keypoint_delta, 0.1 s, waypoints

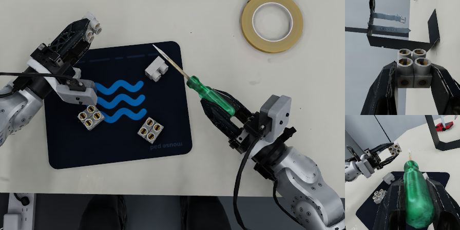R 86 614 111, -72 6 69, 62 49 61, 23. L -115 631 226, 62 8 78, 5 99 -14, 32. Camera 728, 4 99 14, 100 -4 0

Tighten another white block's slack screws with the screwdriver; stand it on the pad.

R473505504513516510485491483 L492508505503453502506516490
